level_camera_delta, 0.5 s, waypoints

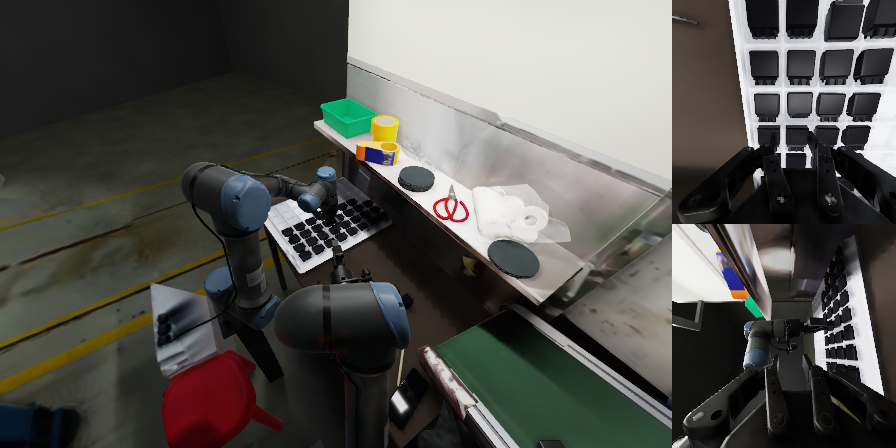R -3 720 595, -17 -3 99, 0 100 3, 39. L -19 877 844, 6 100 4, -57 0 82, 49. Camera 972, 0 71 70, 100 0 0

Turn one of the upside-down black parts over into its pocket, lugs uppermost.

R500500500500500500501 L455522486496500506499
